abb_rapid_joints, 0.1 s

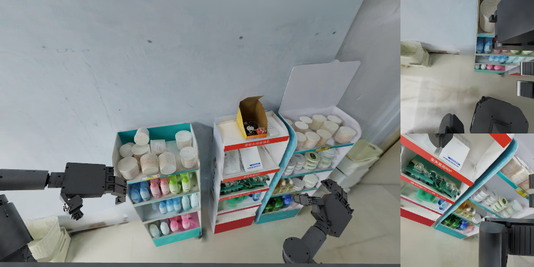R joints -107 90 -131 86 70 97 134, 422 -455 109, 72 16 -67, -17 98 5, 124, tips -60 -28 152, -103 -169 146, -79 -190 142, -6 -90 64. L joints -95 -81 -134 118 -77 -122 -103, 336 346 220, -18 38 -91, 71 -59 -39, 95, tips -59 62 141, -80 167 130, -59 195 128, -11 105 32. Torso joints 386. Base. Camera 55 0 778, 75 0 -66, 0 -100 0
T_ROB_R: MoveAbsJ [-107.1,90.4,-131.3,86.1,70.2,97.1,134.5], vmax, fine, tool0;
T_ROB_R: g_MoveTo 124.0;
T_ROB_R: Set_thumb [-60.4,-28.4,151.9];
T_ROB_R: Set_index [-102.7,-169.4,146.1];
T_ROB_R: Set_middle [-78.5,-190.1,142.2];
T_ROB_R: Set_ring [-5.6,-89.8,63.8];
T_ROB_L: MoveAbsJ [-94.7,-80.8,-133.9,117.8,-77.3,-122.2,-103.3], vmax, fine, tool0;
T_ROB_L: g_MoveTo 94.8;
T_ROB_L: Set_thumb [-59.2,62.1,141.5];
T_ROB_L: Set_index [-79.9,166.8,130.2];
T_ROB_L: Set_middle [-59.4,195.3,128.1];
T_ROB_L: Set_ring [-11.1,104.8,32.0];
Set_torso [386.0];
Set_base [0.0,0.0,0.0];

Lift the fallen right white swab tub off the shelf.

T_ROB_R: Set_index [-102.9,-169.6,146.0];
T_ROB_L: g_MoveTo 97.5;
T_ROB_L: Set_thumb [-59.2,62.5,141.3];
T_ROB_L: Set_middle [-59.3,195.2,128.1];
T_ROB_L: Set_ring [-11.0,104.8,32.2];
Set_base [9.6,0.4,-0.7];
